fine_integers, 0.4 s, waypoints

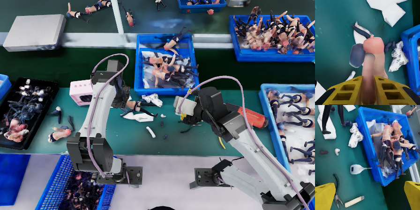R 257 -64 243, 64 41 -65, 77 -24 60, 87. L 292 213 182, 19 -5 -98, 93 -30 20, 12. Camera -96 46 890, 47 2 -88, 2 -100 -1
25655,-6448,24307,20224,18422,12426,8698,29244,21262,18186,24037,17623,1845,1229

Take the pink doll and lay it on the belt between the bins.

27527,115,22429,16063,20270,13684,8626,30871,13911,22221,22350,17198,2095,0
